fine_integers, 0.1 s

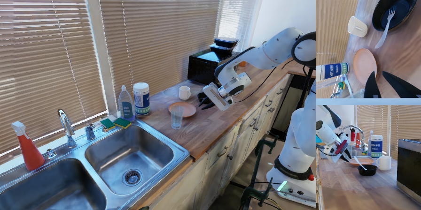R 516 -181 260, 66 22 -72, -68 -24 -69, 26. Camera 200 789 878, 49 -70 -52, -82 -57 -1
51567,-18105,26025,-20029,14322,-5866,2571

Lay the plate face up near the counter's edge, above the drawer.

51695,-17742,26130,-20003,14333,-5858,2454
